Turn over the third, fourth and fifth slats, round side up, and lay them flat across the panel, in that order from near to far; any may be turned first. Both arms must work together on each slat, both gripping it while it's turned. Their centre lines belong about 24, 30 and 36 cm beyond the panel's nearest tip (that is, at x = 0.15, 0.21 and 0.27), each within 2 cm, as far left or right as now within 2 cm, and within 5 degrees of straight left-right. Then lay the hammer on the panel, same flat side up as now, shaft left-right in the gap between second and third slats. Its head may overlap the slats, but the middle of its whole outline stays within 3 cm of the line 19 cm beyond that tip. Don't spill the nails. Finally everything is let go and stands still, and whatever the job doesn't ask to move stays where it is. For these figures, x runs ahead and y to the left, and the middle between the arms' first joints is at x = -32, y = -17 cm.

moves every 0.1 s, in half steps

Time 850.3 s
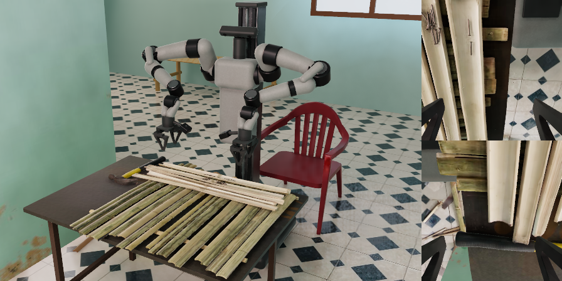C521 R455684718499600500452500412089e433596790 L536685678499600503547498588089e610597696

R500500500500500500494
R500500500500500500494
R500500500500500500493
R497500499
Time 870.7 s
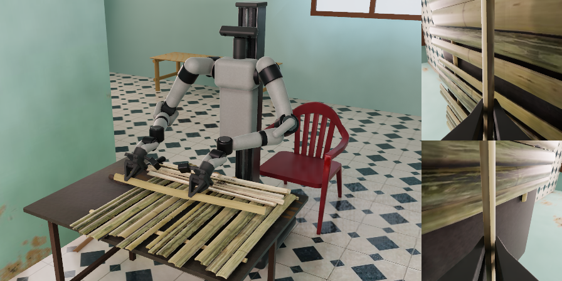C521 R418698657464563431471422444008e450658777 L483699622453563438530577556008e579651695

R487522484488502507500 L491520482486498507493
R485522485488500507500 L490522485489498508493
R490522494495500503500 L495520494494500505493
R495518498 L499516498
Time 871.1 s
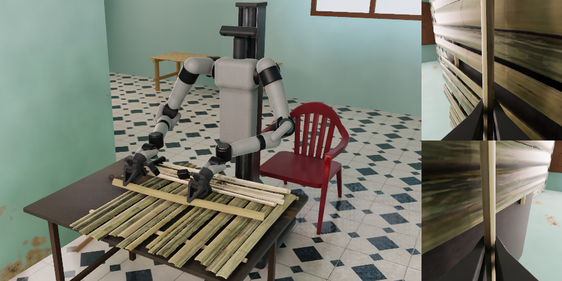C521 R416702654462558427473418449008e452660775 L481703620452558434527581552008e576654696

R494512501 L499510498499500503506
R495512503 L497510499
R494508501498502501514 L497506499499500503514
R495504498498502501508 L498502496499498503509
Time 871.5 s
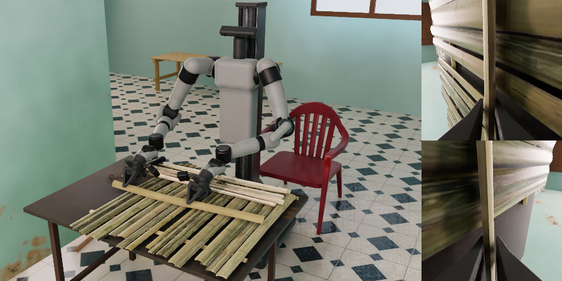C521 R416703654462557427473418449011e453661775 L481705620452558434527581552011e576654697

R500502509503502501505 L504498507501500502505
R503502523504500500500 L509496518
R507502530510500497500 L517498527505500497500
R506512537515502494500 L517504532511500494500
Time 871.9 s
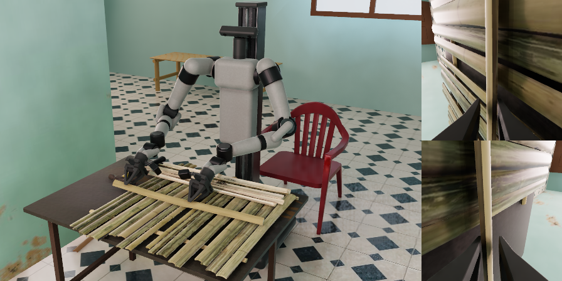C521 R418702657463559429472419448017e452661777 L483704622453559435528580553017e578654697

R507512535515502494500 L514506531515500494500
R512508532512502493500e481482519 L515502528513500495500
R513508534513502491500e479480520 L515498528513502495500
R513510534515502490500 L515496528513502495500
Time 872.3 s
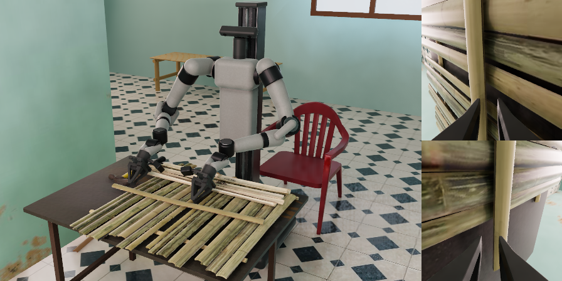C521 R421702662464565433470424442017e450659781 L485704627454566440530575559017e582653697

R511506535515502490500 L516494526513500495500
R515506533515500490500 L516492526513502495500
R514508531512500489500 L513494525512502496500e518478491
R514510531514502488500 L515494524512502496500
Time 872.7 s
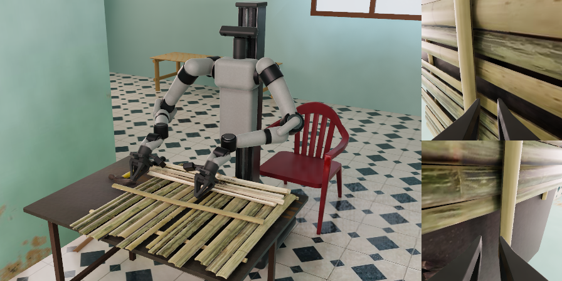C521 R423700666467571438468430437017e447656784 L488703631456572446533568565017e585649695

R515508533517502489500 L513492525513502495500
R518508534517502489500 L516490526515502494500
R519508535517502489500 L514492527515502494500
R516506535517502489500 L515494528515502494500
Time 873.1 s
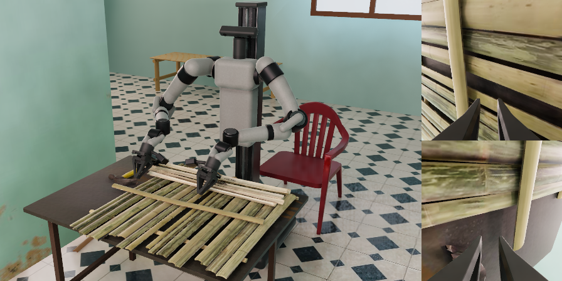C521 R426700672470579447463439430017e445653786 L491701636459579455536560572017e589646694

R511508526511502490500 L510496519509502495500
R510506524511502490516 L510496519509502495516
R513506529517502489516 L513496525515502494516
R516506535519502488510 L513492529518502495510
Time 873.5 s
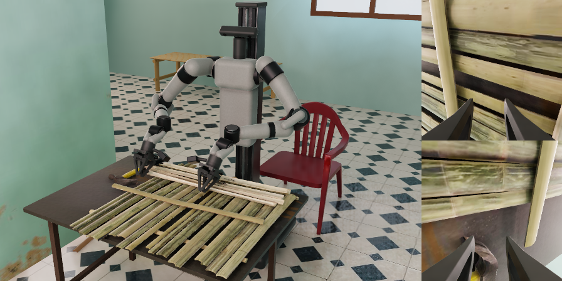C521 R428699676474584453460447426032e443651787 L493701640462584462539552576031e590643693

R517502532519502488500 L514490527517502493500
R514506527515502490500 L511494521513502495500
R514506527515500490500 L511496521513502495500
R516508530518502486500e482470500 L513500525517502493500
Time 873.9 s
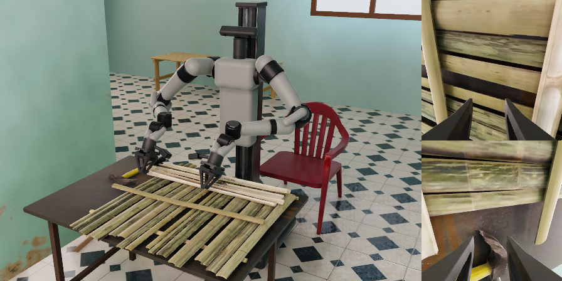C521 R431699680478590461457456421032e441648788 L496700645465589472542542580032e592640692

R516510530518502486500e480468497 L512496523517500493500
R509504527517502489500 L509496522513502495500
R506504524514502493500 L508496519512502496500
R512508523515502490500 L509498518513502495500
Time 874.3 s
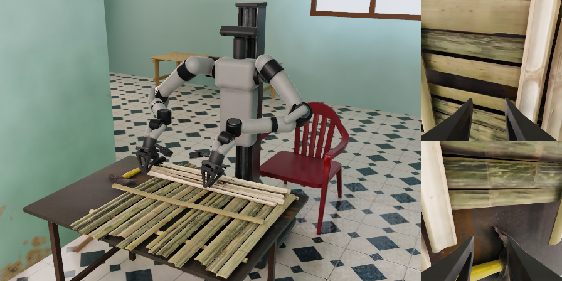C521 R433699684482594470455465418032e438644787 L498700648468593480544533584032e592638691

R513510525517502489500 L507498517513502495500
R509508522515502490500 L508498516513502495500
R508506520513502491500 L507498514512502496500
R509508522513502491500 L508498511512500496500
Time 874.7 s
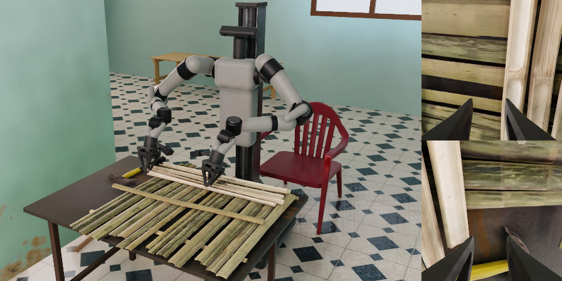C521 R435698686486596477454473416032e437642786 L499700651471595489546524586032e592637690

R508510520513502491500 L507498510510500497500
R505510518511502492500 L505496506508500498500
R505510518511502492500e489478492 L505498506510500497500
R508510519515502490500e488474490 L505498506512502496500
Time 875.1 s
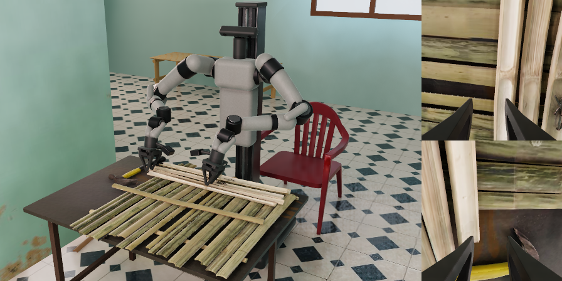C521 R437699688490598483453480414032e436640785 L500699653473596495547518587032e592636690

R505506518515504490500 L507498505511500494500
R502502517513504491500 L506498508512500496500
R507504517513502491500 L503500510512502496500
R507506517515502490500e491474487 L505502509513502495500
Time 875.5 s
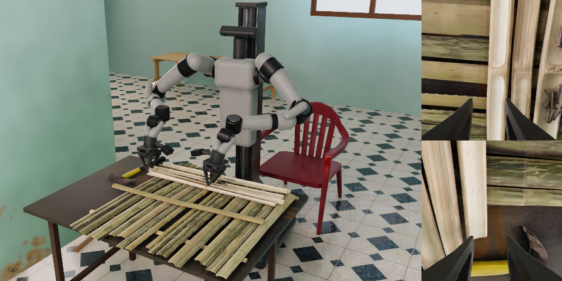C521 R436698690492599489452487413032e435637783 L501699654476597501547510587032e592634689

R508508511511502490500e491472487 L503498505508500498500
R506502511515504490500 L501496506513502495500
R503500514522504486500 L503496510523502492500
R507502514524504485500 L504496507523502492500
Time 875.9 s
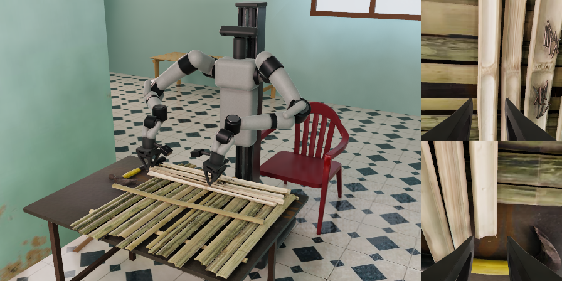C521 R436699692498600500450499413032e434633779 L502700656481597512548498588032e590633688

R511502508512502489500e496476480 L499496503512502496500
R510504506505500493500e494478489 L497498504
R502502504 L497500504
R495502507
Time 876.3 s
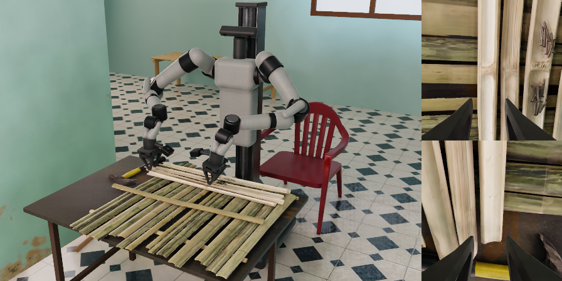C521 R439699692502600505451505413032e434631776 L502699656482597517549494587032e588633687

R499504507
R499504507
R499504507
R499504507
R499504507
R499504507
R498502505
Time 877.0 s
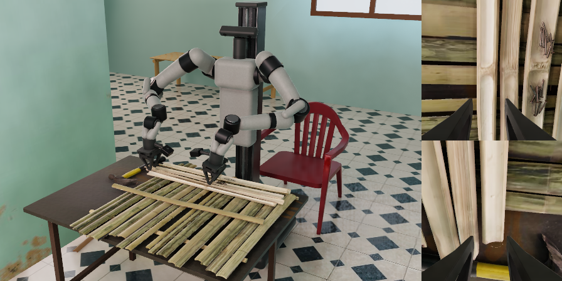C521 R439699693503600506450506413032e434631777 L502699656482597517549494587032e588633687

hold
hold
hold
R496506497 L496504497
R493510490502498499500 L492508493500496500500
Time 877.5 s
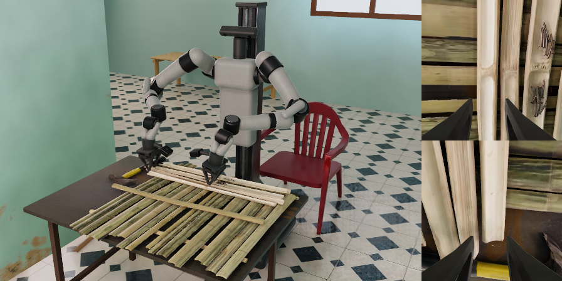C521 R438700693503600506450507414032e434630777 L502699656482597517549493587032e588633687

R495518491 L493516495
R504520491e502490486 L496522497
R503522494e501488488 L501526497
R504520498 L500526496
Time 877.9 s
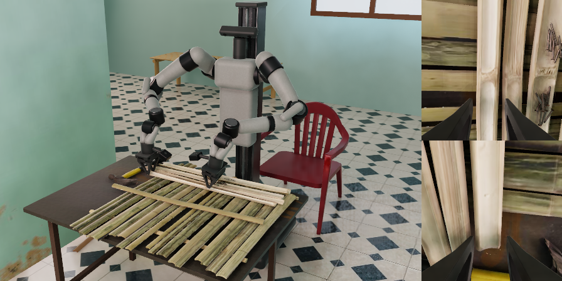C521 R437704693503600507451508413032e434629775 L501703656483597519548491587032e587635687

R503512494 L497516495
R510514497 L497512495
R506510495 L496508493
R503508494e500492491 L497506490
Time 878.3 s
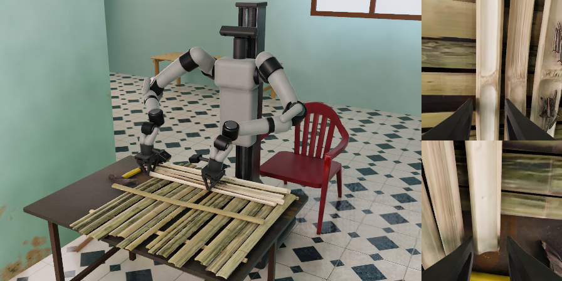C521 R436705692503600506450507413033e434630774 L501705656482597519548491587032e586636687

R500506487e502490486 L493504486
R499504485 L490502481
R502498483 L493502488
R510502497 L500500496
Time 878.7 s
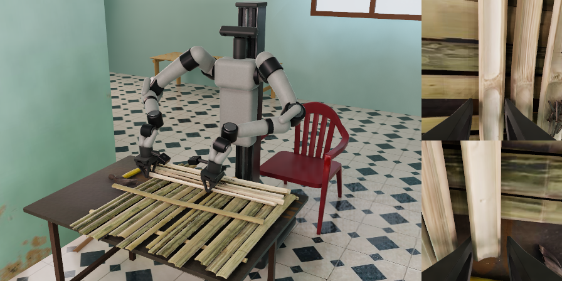C521 R435707691503600507451507413033e434629772 L500707655483597520548491587032e584637687

R510512502 L501502497
R506516499 L500506496
R504512498498500501494 L497504495496500502468
R504508500500500500494 L497500495496500502468
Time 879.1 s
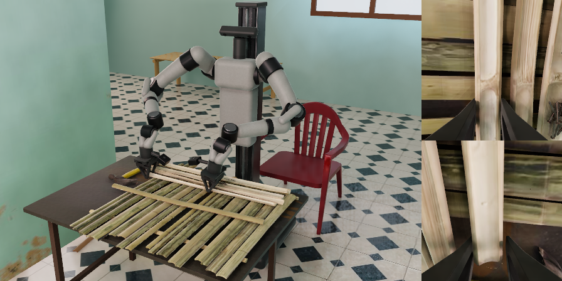C521 R435708691503600506450506413031e434630772 L500707655482596520548491587023e585637688

R505498497500500500488e499490494 L499496494496500502477
R504496498500498500488e497486495 L500494496496500502478
R506490499495498503488 L497484495491500505478
R503476496488500507488 L496474493484500508490
